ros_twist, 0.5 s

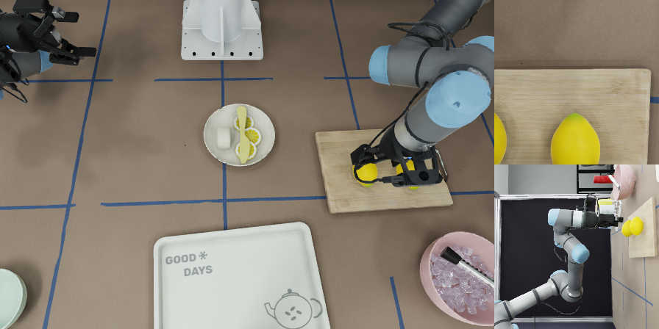R 334 -274 305, 6 100 0, 0 0 -100, 87. L 559 356 119, -8 1 -100, 3 -100 -1, 88. Camera 854 -1 801, -41 7 -91, 6 100 5

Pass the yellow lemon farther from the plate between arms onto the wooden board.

right_twist: {linear: {x: 0.000, y: 0.000, z: 0.000}, angular: {x: 0.00, y: 0.00, z: 0.00}}
right_gripper: {position: 0.088}
left_twist: {linear: {x: -0.001, y: -0.003, z: 0.016}, angular: {x: -0.01, y: 0.03, z: 0.01}}
left_gripper: {position: 0.088}
